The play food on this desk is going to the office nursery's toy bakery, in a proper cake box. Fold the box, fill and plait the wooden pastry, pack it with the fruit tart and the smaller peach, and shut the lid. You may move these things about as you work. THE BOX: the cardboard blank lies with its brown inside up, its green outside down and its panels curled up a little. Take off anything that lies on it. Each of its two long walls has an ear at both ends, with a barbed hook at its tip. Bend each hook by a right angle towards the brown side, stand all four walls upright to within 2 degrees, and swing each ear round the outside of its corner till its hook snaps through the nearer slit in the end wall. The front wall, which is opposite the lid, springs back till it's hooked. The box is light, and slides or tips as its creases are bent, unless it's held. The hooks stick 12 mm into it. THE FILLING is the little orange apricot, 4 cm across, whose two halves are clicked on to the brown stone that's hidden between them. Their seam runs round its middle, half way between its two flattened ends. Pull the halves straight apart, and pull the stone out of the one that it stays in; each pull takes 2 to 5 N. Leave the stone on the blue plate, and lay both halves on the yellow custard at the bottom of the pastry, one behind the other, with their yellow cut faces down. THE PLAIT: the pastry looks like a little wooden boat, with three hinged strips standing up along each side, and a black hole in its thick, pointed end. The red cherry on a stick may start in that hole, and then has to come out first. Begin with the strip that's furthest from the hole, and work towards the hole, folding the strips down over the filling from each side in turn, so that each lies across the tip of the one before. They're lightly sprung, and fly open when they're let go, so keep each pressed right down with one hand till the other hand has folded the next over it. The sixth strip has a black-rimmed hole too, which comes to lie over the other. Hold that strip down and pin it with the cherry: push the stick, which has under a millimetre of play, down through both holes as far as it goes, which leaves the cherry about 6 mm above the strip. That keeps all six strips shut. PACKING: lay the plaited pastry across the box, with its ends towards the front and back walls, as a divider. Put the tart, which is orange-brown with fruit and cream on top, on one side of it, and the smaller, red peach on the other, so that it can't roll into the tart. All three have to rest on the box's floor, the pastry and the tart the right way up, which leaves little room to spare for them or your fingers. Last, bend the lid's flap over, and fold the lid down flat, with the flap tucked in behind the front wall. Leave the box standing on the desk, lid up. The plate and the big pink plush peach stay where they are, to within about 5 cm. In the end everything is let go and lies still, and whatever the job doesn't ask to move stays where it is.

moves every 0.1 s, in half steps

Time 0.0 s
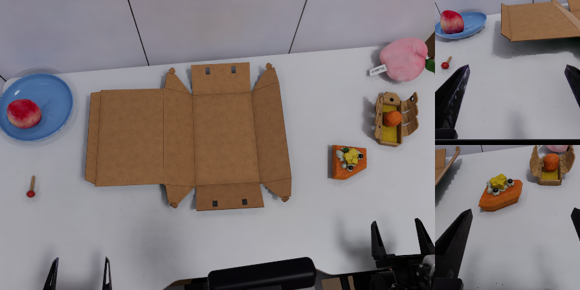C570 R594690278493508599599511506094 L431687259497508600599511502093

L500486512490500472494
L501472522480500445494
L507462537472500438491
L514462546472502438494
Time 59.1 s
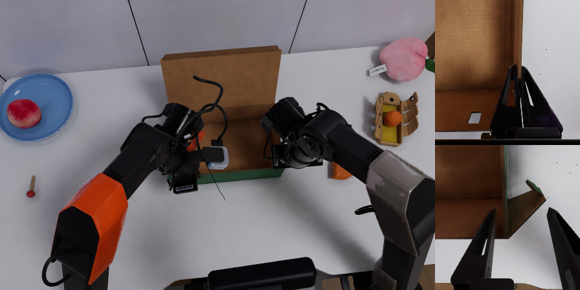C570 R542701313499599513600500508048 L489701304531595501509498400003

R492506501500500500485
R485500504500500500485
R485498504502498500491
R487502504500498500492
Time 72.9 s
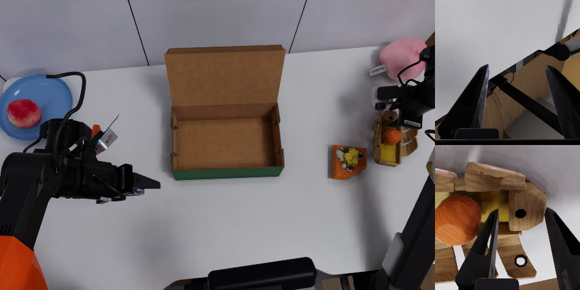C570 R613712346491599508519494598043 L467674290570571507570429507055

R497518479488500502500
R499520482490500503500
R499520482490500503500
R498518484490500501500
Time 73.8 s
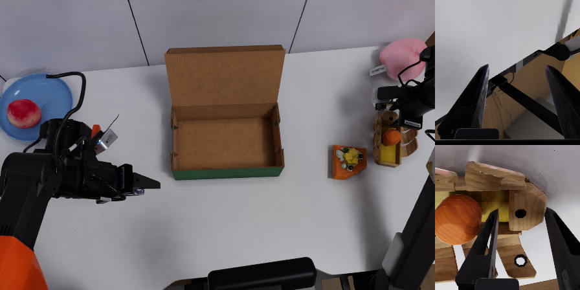C570 R613712346490599508519494598043 L467674290570571507570429507055

R498518484490500501500
R498518484490500501500
R499508492494500501500
R500498500500500500500
R501502504498500500500
R503504508494502499500
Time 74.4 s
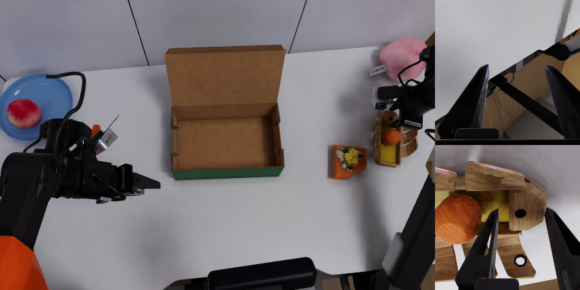C570 R613712346490599506519496598043 L467674290570571507570429507055

R503510506494502499500
R501516506494500501500
R499514504
R499514504
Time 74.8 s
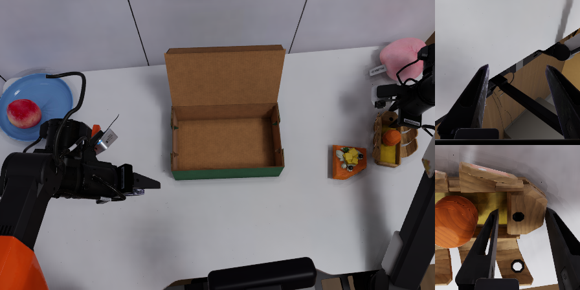C570 R613714346490599502520500598043 L467674290570571507570429507055

R499506504500500500460
R499498504500500498460
R500498502500500500466
R498498502500500500466
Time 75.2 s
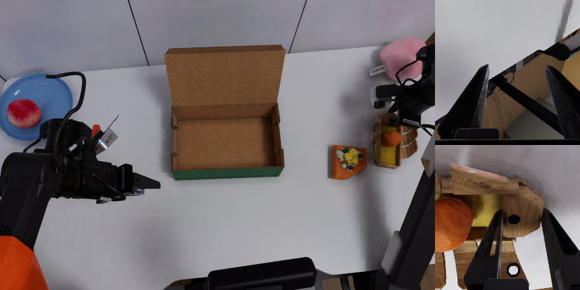C570 R613715346490599502520500598035 L467674290570571507570429507055

R499498504502500500466
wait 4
R498484498504500499490
R499470494508500497490
R493440475508500499490
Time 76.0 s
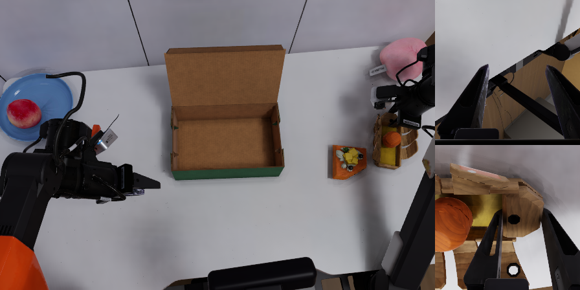C570 R613713345490599503520499598035 L467674290570571507570429507055

R488410458506500499490
R475414446504498499490
R465432447506496499490
R462452452
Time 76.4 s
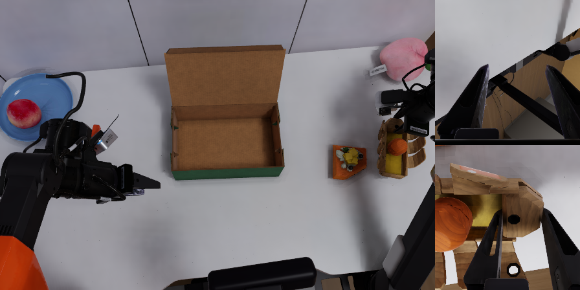C570 R609702335490599502520500598035 L467674290570571507570429507055

R456460451502494500490
R450466451502492500490
R450474453502492500490
R448478452504492499490
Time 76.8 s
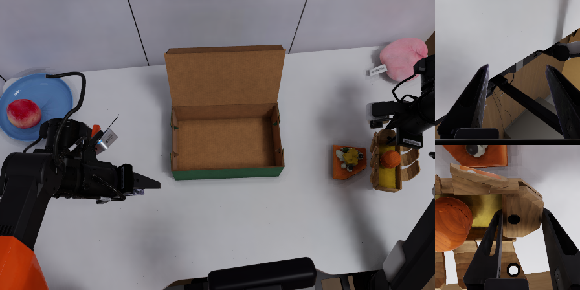C570 R600698326489599501516501599035 L467674290570571507570429507055

R444480450504492499490
R446480452502492500490
R444482452504492501490
R442488453504492501490
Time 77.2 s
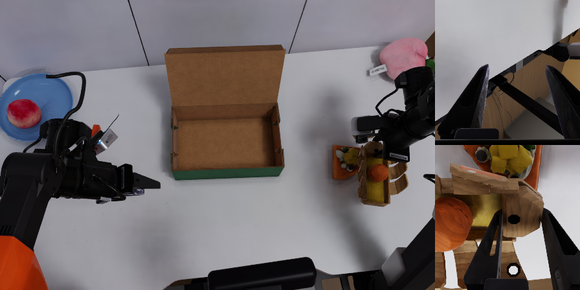C570 R591697318489599500513501599035 L467674290570571507570429507055

R444490454502490500490
R441492457504490501490
R437496459504492501490
R441496459504492501490
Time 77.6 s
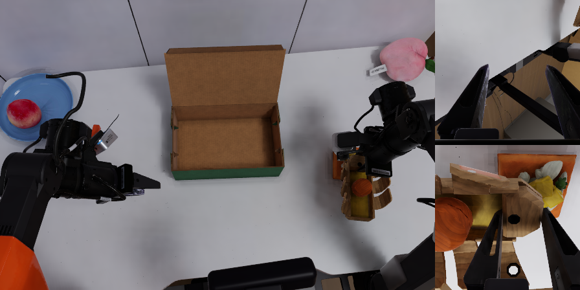C570 R580697310489599500510502599035 L467674290570571507570429507055

R439498461502490500490
R435502463504490501490
R438504465504490501490
R436508465502488500490
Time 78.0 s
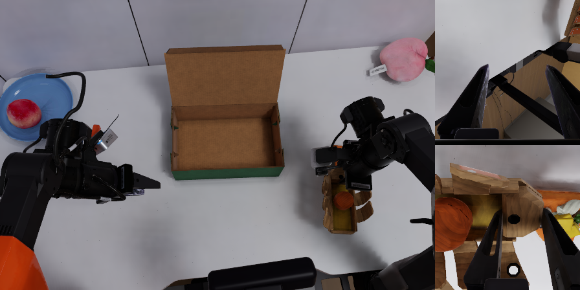C570 R569699303490600499506501600035 L467674290570571507570429507055

R432510466502488500490
R435510471502490502490
R435510473502490502490
R429510474502490500490
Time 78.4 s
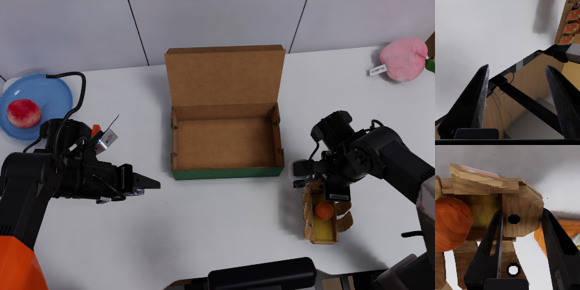C570 R557701298490600500503501600035 L467674290570571507570429507055

R433512476502490500490
R430512478500488502490
R426514481500490502490
R430512484502490502490
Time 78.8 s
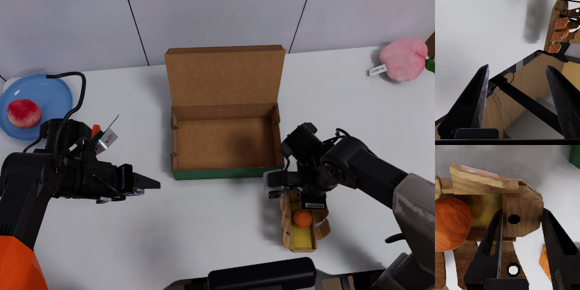C570 R545704294490600499498501600035 L467674290570571507570429507055

R427514488502490502490
R425512487500492500490
R429512490500492500490
R427514490500490500490
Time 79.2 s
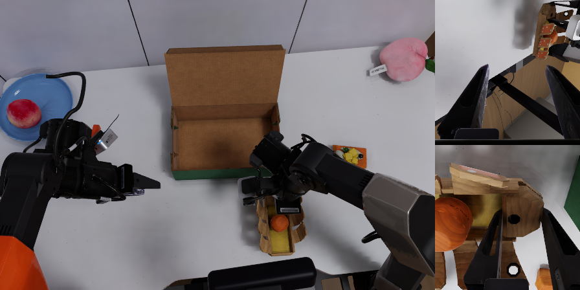C570 R532706293490600499494500600035 L467674290570571507570429507055

R425516489500492500490
R428514492500494502490
R431516490
R435514491
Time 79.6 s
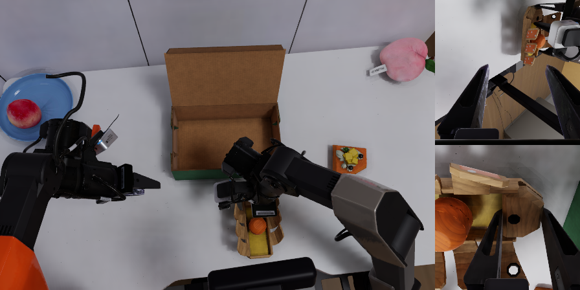C570 R520708291490599499492500600035 L467674290570571507570429507055

R439512491
R454510494
R464510495
R470508496
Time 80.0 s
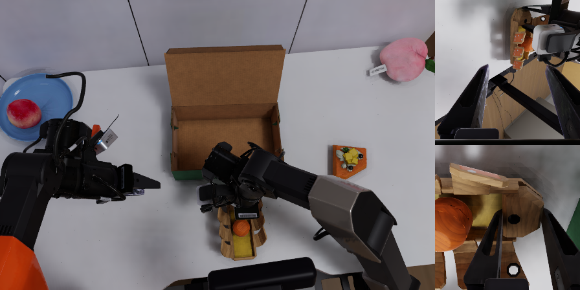C570 R512711291490599498492501600035 L467674290570571507570429507055

R472506496
R478504497
R488506498
R494510497
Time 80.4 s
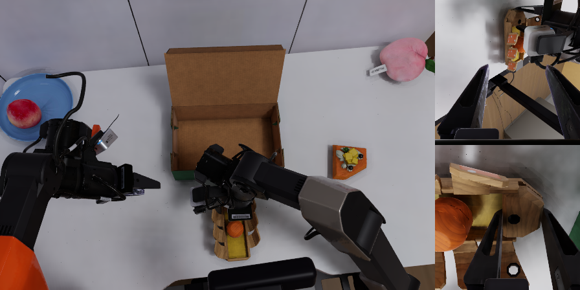C570 R509713290490600498491501600035 L467674290570571507570429507055

R496506497
R498506498
R496508499
R496506499
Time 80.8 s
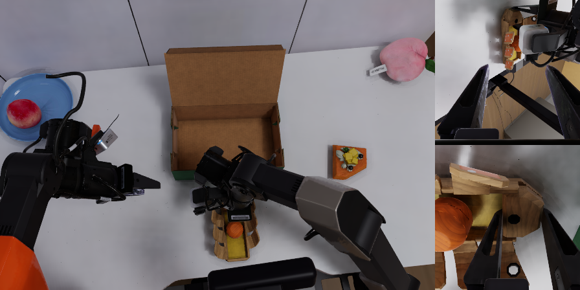C570 R509715290490600498491501600035 L467674290570571507570429507055

R498500500502498502514
R498498500502498502510
R496498499502500502509
hold
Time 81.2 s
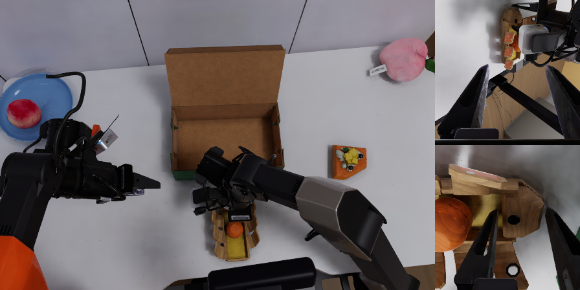C570 R508715290490599499491501600044 L467674290570571507570429507055

hold
hold
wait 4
R500480500
R500460500
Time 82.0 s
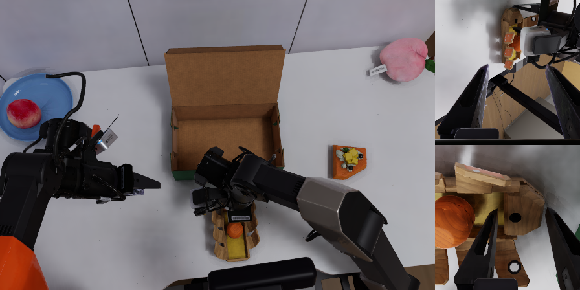C570 R508713290490599499491501600044 L467674290570571507570429507055

R498438502
R498430502
R496442501
R496460501
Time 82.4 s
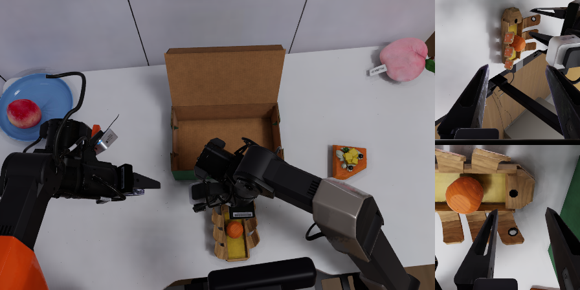C570 R508701290489599499491500600044 L467674290570571507570429507055

R502486458498500498507
R506500416498500498507
R509500406500496498507
R509490424
